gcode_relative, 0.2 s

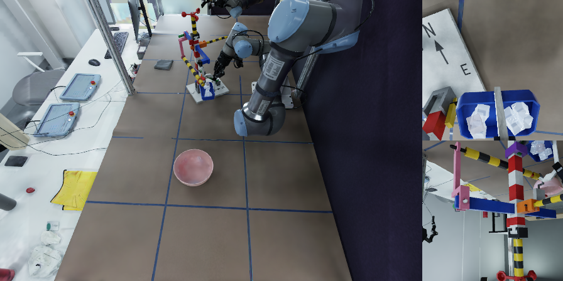R 446 -220 479, 47 86 -22, -88 48 1, 44. L 390 83 207, 43 11 -90, -22 98 2, 11. Camera 360 1117 1016, 3 -58 -82, -100 -4 -2

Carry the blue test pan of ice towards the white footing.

T1 G91 G1 X0.0 Y0.0 Z0.0 A0.0 B0.0 C0.0 S44.5
T2 G91 G1 X-7.8 Y3.6 Z-2.0 A0.0 B0.0 C-2.3 S0.0
